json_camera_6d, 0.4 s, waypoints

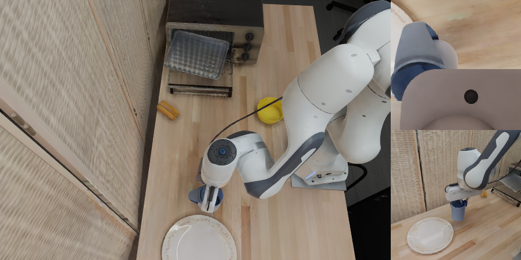R 56 186 994, -3 44 90, 24 -87 44, 5. Camera 1127, 0 -45 -89
{"arm": {"position": [0.056, 0.186, 0.994], "rotation": [-0.971, -0.226, 0.080, 0.238, -0.868, 0.437], "gripper": 0.005}}

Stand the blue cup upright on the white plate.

{"arm": {"position": [0.027, 0.324, 0.941], "rotation": [-0.971, -0.215, 0.103, 0.239, -0.866, 0.440], "gripper": 0.000}}
